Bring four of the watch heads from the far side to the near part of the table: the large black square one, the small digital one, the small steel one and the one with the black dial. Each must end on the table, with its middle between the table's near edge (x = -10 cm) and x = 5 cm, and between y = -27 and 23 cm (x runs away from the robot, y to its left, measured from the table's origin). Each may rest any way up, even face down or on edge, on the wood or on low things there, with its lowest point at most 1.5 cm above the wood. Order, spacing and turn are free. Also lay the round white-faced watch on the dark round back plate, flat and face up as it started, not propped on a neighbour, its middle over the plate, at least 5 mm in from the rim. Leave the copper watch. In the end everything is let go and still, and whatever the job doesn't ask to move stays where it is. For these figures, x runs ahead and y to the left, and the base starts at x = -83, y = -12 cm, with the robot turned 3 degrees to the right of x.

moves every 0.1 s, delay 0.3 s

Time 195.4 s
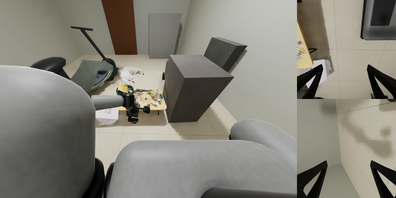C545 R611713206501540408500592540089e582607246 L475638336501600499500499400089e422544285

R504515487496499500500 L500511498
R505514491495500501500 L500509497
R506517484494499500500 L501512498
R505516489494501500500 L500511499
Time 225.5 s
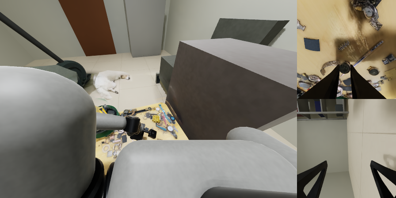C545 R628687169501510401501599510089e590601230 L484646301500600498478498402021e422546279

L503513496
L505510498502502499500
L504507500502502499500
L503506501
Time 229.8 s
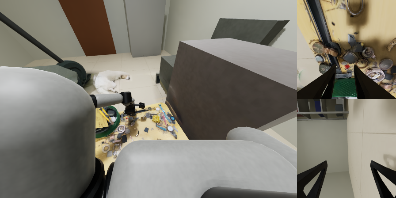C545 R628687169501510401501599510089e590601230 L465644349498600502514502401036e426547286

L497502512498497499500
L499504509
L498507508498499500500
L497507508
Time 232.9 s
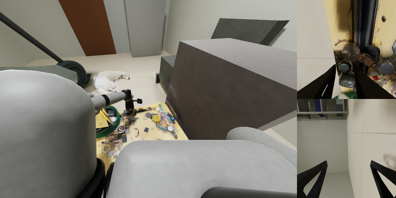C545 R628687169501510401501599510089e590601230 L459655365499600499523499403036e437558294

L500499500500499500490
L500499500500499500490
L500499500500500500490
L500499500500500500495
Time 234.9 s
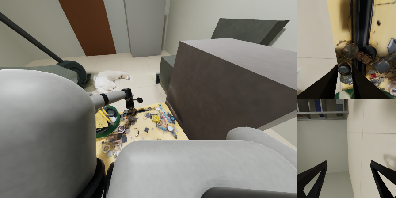C545 R628687169501510401501599510089e590601230 L461651366500600501523501403027e436556294

L500497494
L499498496
L499499497
L499499498
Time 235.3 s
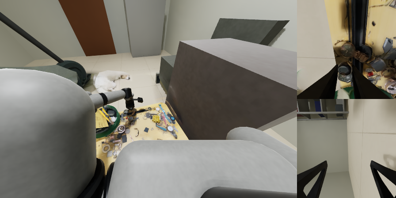C545 R628687169501510401501599510089e590601230 L461650364500600501523501403027e435555293

L499499498
L499499498
L499500497
L499500498
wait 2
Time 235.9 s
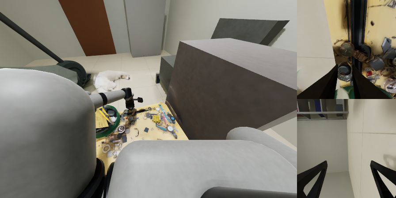C545 R628687169501510401501599510089e590601230 L461649364500600501523501403027e434554293

hold
L505494487500503500500
L511489474500506500500
L508490482501505500500
L505493484501507500500
L507493477502511501500
L512494473501512500500
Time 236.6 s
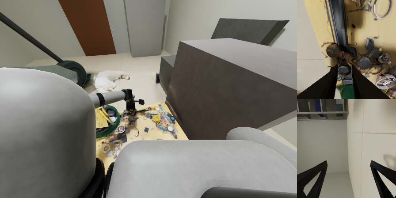C545 R628687169501510401501599510089e590601230 L465647356500600498518498402027e431552290

L512496475502512500500
L512497475503514500500
L513498476502513500500
L513498476502513499500
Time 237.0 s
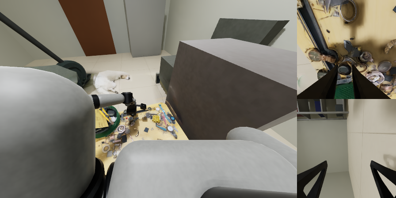C545 R628687169501510401501599510089e590601230 L469645345500600497505497400027e427548287

L513497476503514499500
L513498476502513500500
L514498476502513500500
L516497475503514499500
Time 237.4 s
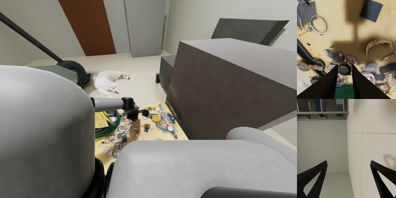C545 R628687169501510401501599510089e590601230 L474645333500600498487498401027e424544284

L515497476502513499500
L514498476502513499500
L516497475502515499500
L516498475501514499500
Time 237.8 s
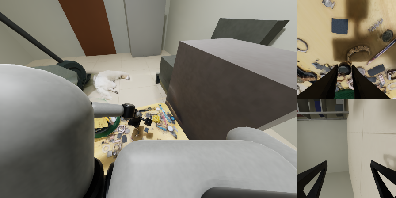C545 R628687169501510401501599510089e590601230 L479645320499600498469498405027e423542282

L516498476502513498500
L518497474502514498500
L519498473501514498500
L519500476502514498500
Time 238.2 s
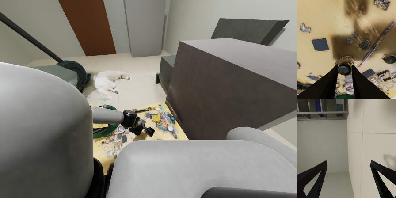C545 R628687169501510401501599510089e590601230 L483645309498600498453497412027e423540281

L519502476502514498500
L519503475501513498500
L514500489502508498500
L510506498503504498500
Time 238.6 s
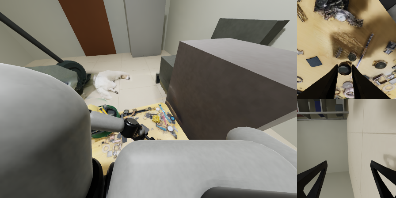C545 R628687169501510401501599510089e590601230 L488646297498600498438497421027e424539281

L507512500503502499500
L506514497
L507512495
L506510498
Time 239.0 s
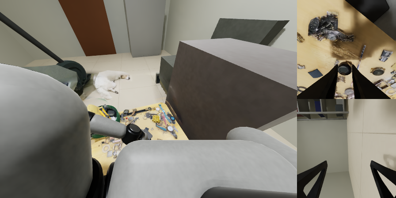C545 R628687169501510401501599510089e590601230 L492647292499600499431499428027e426541283

L505506500
L504505501
L504505503
L504506503
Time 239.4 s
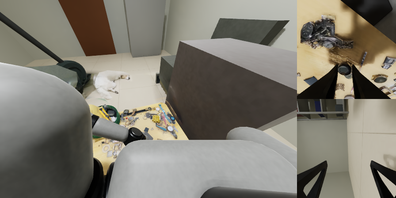C545 R628687169501510401501599510089e590601230 L493652290499600499431498428027e427546284

L505505503
L505505503
L505505503
L505503503501501498514
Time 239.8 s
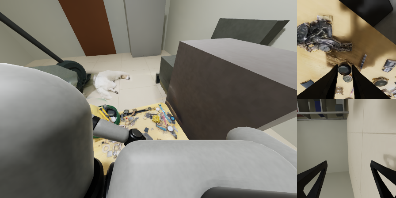C545 R628687169501510401501599510089e590601230 L492654289498600499431498428027e428547284

L505501504501501498511
L504500505502500499507
L504500503
L505500502
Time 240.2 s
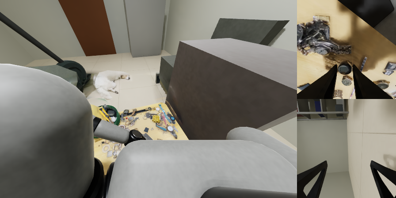C545 R628687169501510401501599510089e590601230 L492656289498600499431498428034e428548285

L504500502
L503500502
L502500502
hold
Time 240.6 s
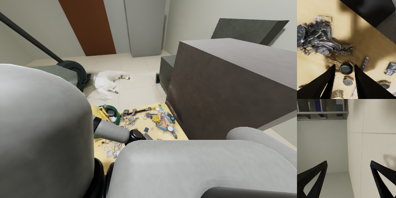C545 R628687169501510401501599510089e590601230 L493656289499600499431498428038e428549285

hold
hold
hold
L500491501
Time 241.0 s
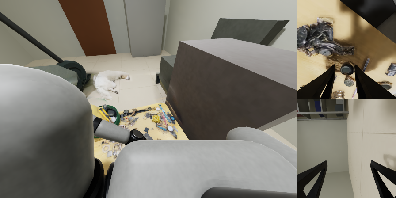C545 R628687169501510401501599510089e590601230 L493656289499600500430499428038e428548285

L500483501
L498473501499503500500
L491469505499504501500
L484478515499507501500
L480489522498510501500
L476494526499509502500
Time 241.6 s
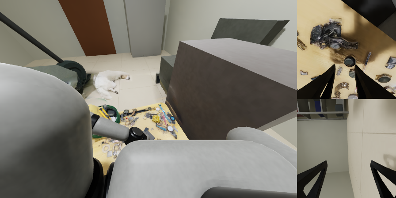C545 R628687169501510401501599510089e590601230 L495648292501600502429502430038e427544284

L476496529499509502500
L478499527498510502500
L476499530499509502500
L477499528499510501527
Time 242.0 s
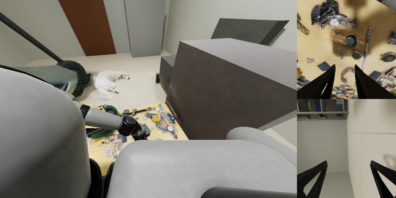C545 R628687169501510401501599510089e590601230 L489644301502600501419502441038e425534282

L478499529499510501527
L479499530500511501515
L480499530500511500500
L483499530500511500500
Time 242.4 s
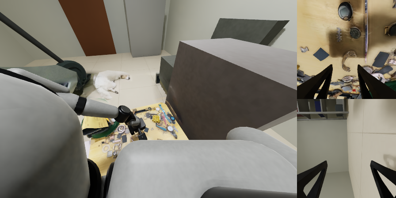C545 R628687169501510401501599510089e590601230 L480644313500600499412500453056e425530282

L483499530500511500500
L483499529499512500500
L483500529499512500500
L483500529500511500500
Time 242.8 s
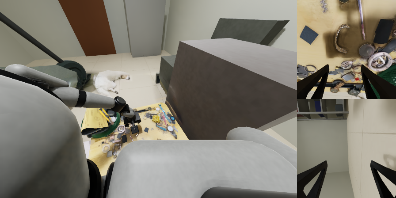C545 R628687169501510401501599510089e590601230 L471645326500600500406500467064e427530285

L492501515499507500500
L492502513498507500500
L489501520498510499500
L482500531500511500500
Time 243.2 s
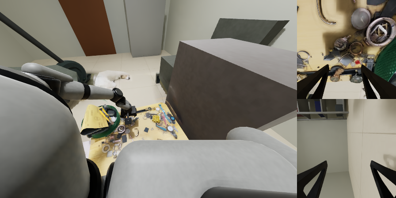C545 R628687169501510401501599510089e590601230 L463644339499600502402499481064e431531289

L483501528499511500500
L487503524499511500500
L490503518498509500500
L495502511498506500500
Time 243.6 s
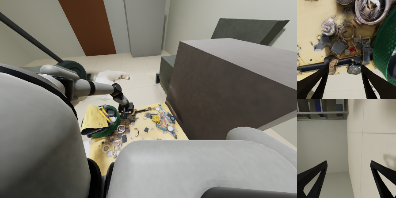C545 R628687169501510401501599510089e590601230 L456643350499600502400499494064e435535294

L497505508499503499500
L496507507
L495507506498501500500
L497506504
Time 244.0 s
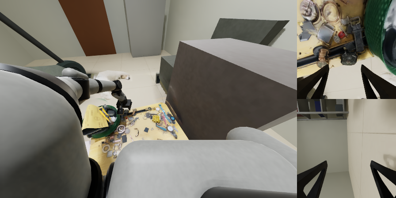C545 R628687169501510401501599510089e590601230 L452644358499600502400499505064e442540299

L501505503499502500500
L501503500
L500503499
L499504499
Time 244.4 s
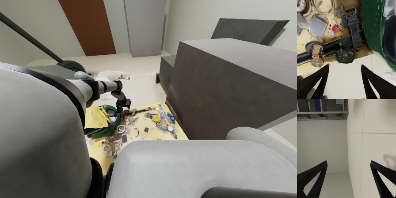C545 R628687169501510401501599510089e590601230 L450647362499600502400499506064e447544302

L500506497
L501506497
L501505498
L501503498
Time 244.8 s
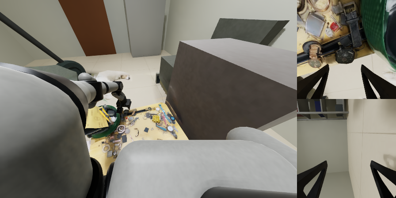C545 R628687169501510401501599510089e590601230 L449648363499600502400499507064e449545303

L500501498
hold
hold
hold
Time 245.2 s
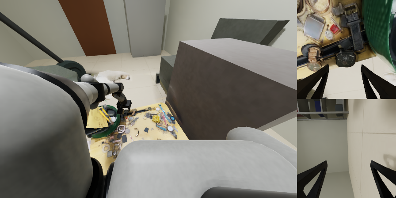C545 R628687169501510401501599510089e590601230 L450650362499600501400499507064e450547303

L499501499499498500500
L498503499500496500500
L498505498500496500500
L498506498499496501500
L499506499500497501500
L500505499500498501500
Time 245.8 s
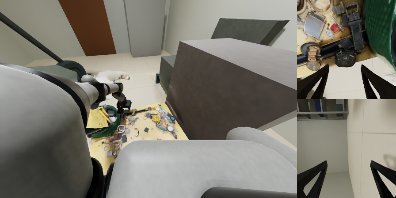C545 R628687169501510401501599510089e590601230 L450650362500600501400500505064e450547303

L501505500
L500506500
L500506500
L502505500
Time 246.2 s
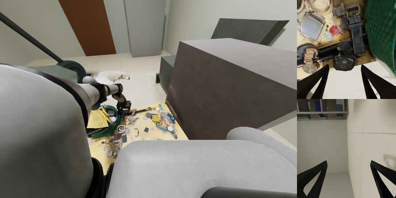C545 R628687169501510401501599510089e590601230 L449652362500600500400500501064e451548303

L502505500
L501505500
L501503500500500499495
L501501500500500499495
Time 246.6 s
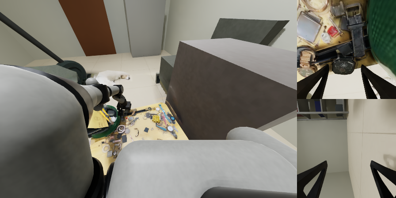C545 R628687169501510401501599510089e590601230 L449655362499600500400499500064e452550304

L501500500500500500490
L501500500500500500490
L501500500500500500490
L501500500500500500490
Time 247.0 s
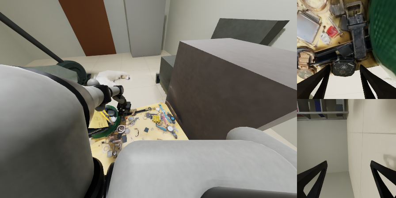C545 R628687169501510401501599510089e590601230 L449656362500600500400500500057e453551304

L501500500500500500490
L500500500500500500490
L500500500500500500495
L500500500500500500495
